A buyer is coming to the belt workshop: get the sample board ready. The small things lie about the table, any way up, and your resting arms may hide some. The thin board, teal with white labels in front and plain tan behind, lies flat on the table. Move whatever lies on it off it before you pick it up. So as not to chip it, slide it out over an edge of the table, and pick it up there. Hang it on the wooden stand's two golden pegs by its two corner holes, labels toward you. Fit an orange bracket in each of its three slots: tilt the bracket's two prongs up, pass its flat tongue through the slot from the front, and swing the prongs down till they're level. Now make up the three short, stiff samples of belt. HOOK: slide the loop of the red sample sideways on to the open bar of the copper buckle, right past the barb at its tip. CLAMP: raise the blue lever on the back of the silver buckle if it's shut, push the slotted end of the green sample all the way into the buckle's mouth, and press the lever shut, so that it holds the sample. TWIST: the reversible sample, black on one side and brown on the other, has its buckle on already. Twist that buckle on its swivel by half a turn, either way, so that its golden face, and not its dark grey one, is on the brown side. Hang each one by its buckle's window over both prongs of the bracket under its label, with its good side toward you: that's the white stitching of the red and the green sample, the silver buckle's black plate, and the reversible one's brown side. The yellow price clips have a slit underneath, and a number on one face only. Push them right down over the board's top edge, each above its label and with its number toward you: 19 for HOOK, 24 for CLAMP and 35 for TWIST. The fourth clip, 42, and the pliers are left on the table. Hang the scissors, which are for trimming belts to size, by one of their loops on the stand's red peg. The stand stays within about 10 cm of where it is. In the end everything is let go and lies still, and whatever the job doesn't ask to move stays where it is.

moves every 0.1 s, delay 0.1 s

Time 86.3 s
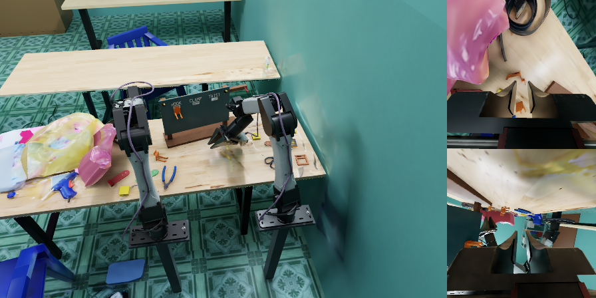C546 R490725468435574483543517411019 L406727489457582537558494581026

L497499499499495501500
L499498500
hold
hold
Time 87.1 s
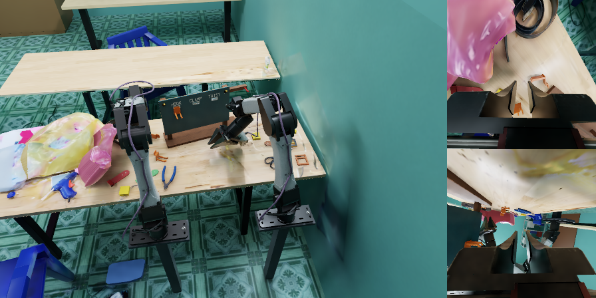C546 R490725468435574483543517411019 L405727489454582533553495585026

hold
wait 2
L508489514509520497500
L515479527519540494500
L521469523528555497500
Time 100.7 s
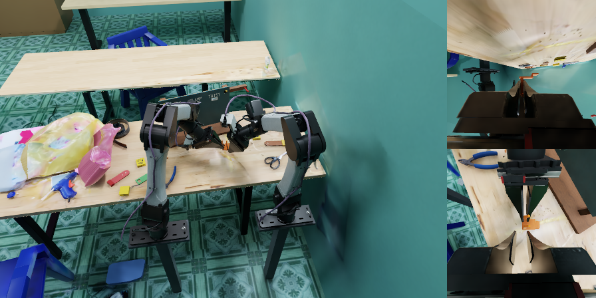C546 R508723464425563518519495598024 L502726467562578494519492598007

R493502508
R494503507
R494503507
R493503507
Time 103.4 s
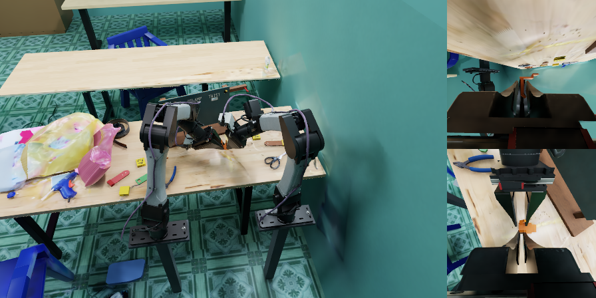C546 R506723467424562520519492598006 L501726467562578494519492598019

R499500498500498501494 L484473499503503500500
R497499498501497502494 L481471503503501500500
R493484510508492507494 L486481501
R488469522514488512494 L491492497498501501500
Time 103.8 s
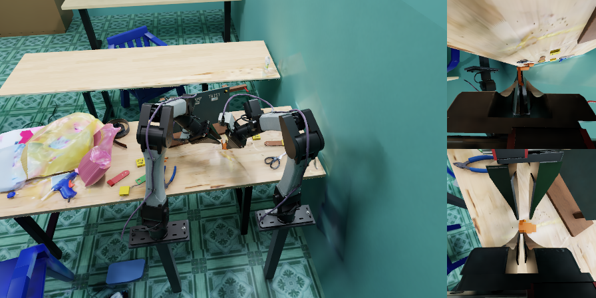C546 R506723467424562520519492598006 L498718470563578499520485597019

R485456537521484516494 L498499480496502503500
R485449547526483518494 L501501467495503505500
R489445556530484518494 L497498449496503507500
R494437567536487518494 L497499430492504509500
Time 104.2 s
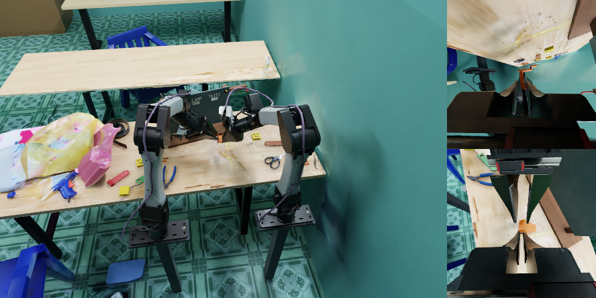C546 R501716471414550511506490599006 L495714471561579508517478596021

R499438572538494514494 L487507416490507511500
R506441580541501509494 L479517405487512514500
R513451576540507504493 L469530405483515517500
R513465555531507502500 L458532429488512521500
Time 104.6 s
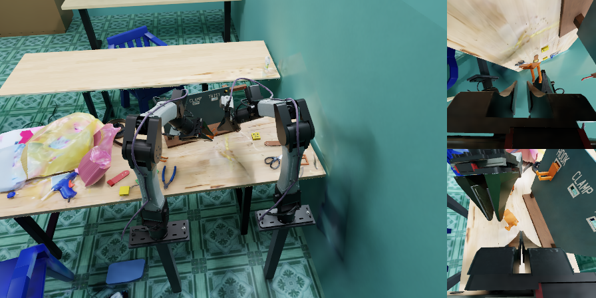C546 R497705482407535508499475597000 L489710458552584517519470594021

R506491520514503500500 L445526471502508525500
R504501508507501499500 L435525487508507528500
R500500500500500500500 L500500500500500500500
R500500500 L500500500500500500500
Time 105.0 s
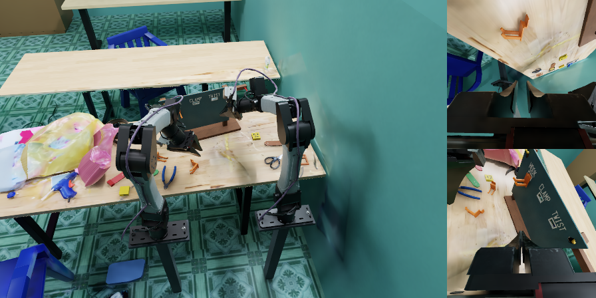C546 R499699491407531516503462592000 L477715448537592515529473592020

L507499500498500497500
L499502501
L500503500
L500502500
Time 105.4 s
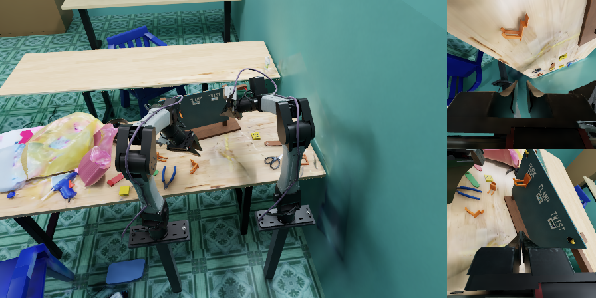C546 R499699491406531517503461592000 L478714448538591515530472591020

L500502500
L489511512501501508500
L478519523504503516500
L467529539506504522508
L460537549507504527508
L457541550505505527512
L457541546503505527507
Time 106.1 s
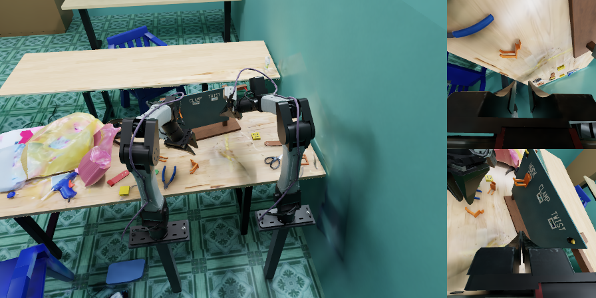C546 R499699491407531516503462592000 L472720457524596517537475590029

L465535534501504521507
L474530523499503516500
L483520512499502511500
L488514508499502508500
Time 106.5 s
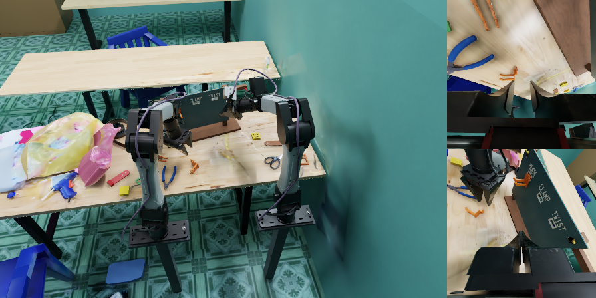C546 R499699491407532516503462592000 L464729466509598517543481588037

L490510506500501507500
L491509505500501506500
L492510505499501506500
L492510504499501505500
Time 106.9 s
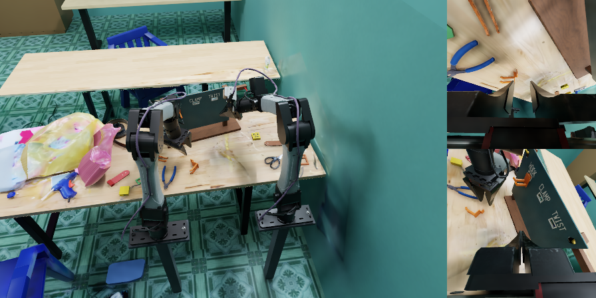C546 R499699491407532516503462592000 L463729467507598517544482588037

L494508504499501504500
L496505502
L497502501
hold
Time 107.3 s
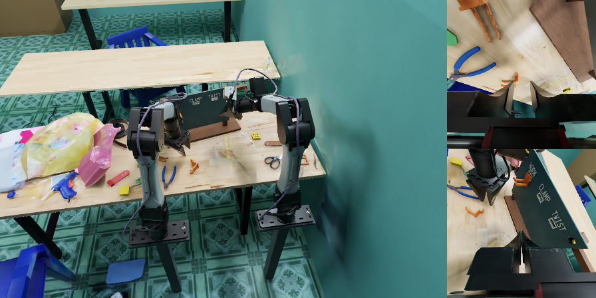C546 R499699491407532516503462592000 L461732468503599516546484588037

hold
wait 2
L507506498498501499500
L513511495497503499500
L517519492494504500500
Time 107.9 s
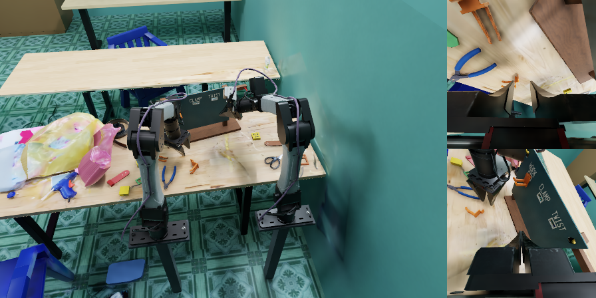C546 R499699491407532516503462592000 L461732468503599515546485588037

L518523489493504500500
L517524488492504500500
L512522488492503500500
L508517490493501500500
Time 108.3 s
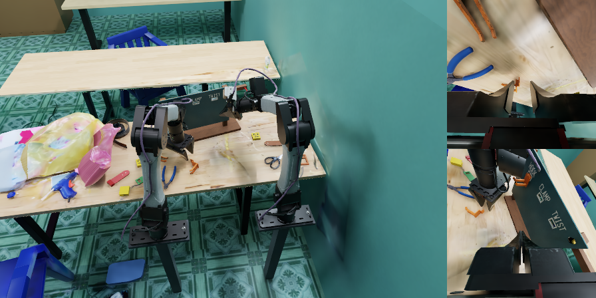C546 R499699491407532516503462592000 L464739466503600509549491587037

L507512491495501500500
L507506493497501499500
L507505492497501499500
L507505492497501499500
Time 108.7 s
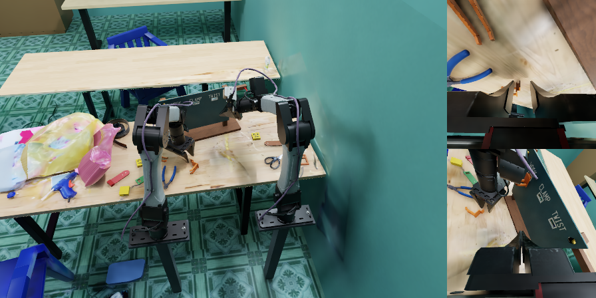C546 R499699491407532516503462592000 L464742466502600507549493587037

L507505492497501499500
L507504491497501499500
L507504491497501499500
L506504491496501500500
L505504491496500500500
L502504492497500500500
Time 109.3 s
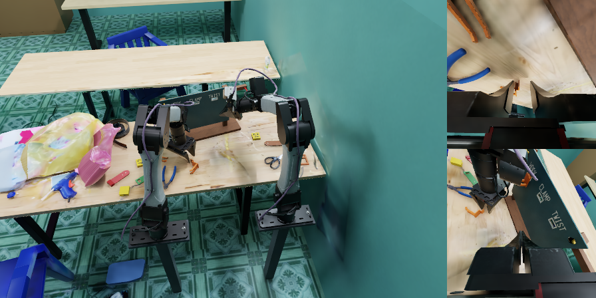C546 R499699491407532516503462592000 L466742466502600508550492586037

L501504492497499500500
L500504493497499500500
L499504493497499500500
L499504493497500500500
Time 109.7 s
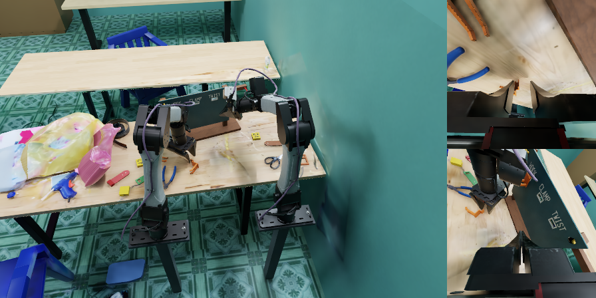C546 R499699491407532516503462592000 L466742466502600507550492586037

L499504493497500500500
L499504493497500500500
L499503493497500500500
L499503493497500500500
L499503493497500500500
L499503493497500500500
L499503493497500500500
L499503493497500500500
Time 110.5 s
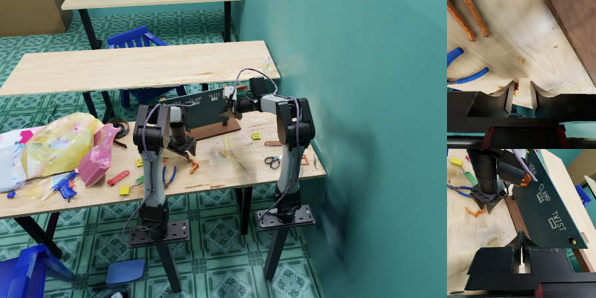C546 R499699491407532516503462592000 L466742466503600508550492586037

L499502493496500500500
L499502493497500500500
L499502493497500501500
L499503493497500501500
L499501495497500501463
L499501495497500501463
L499502494497500501482
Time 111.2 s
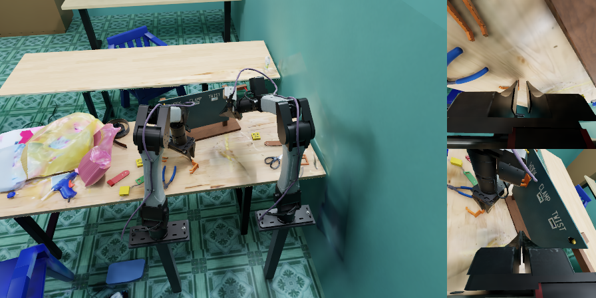C546 R499699491407532516503462592000 L466742466503600508550492586011

L498503494497500501500
L498503495
L498502496
L499502495
L498503495
L498502495
L499502496
L499502496
L499502496
L499502496
L499502496
L499502497
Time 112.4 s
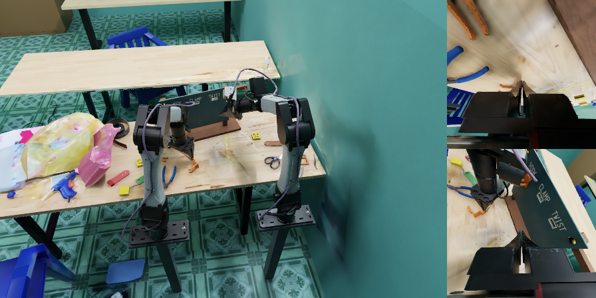C546 R499699491407532516503462592000 L466742466503600507550492586002

L500502497
L500501497
L500502497
L500502497
L500501498
L500501498
L500501498
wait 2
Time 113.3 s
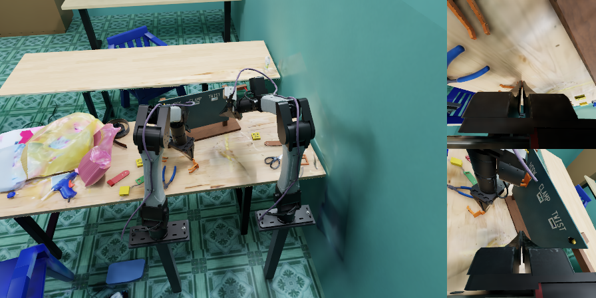C546 R499699491407532516503462592000 L466742466503600507550493586002

R497506492507502491500 L499484492497500501499
R494512485514504483500 L498466486495500501499
R488518458519501475500 L498458487496500501499
R485517435523498470500 L500451498501500500499
R492512428528495470500 L502457506506501498499
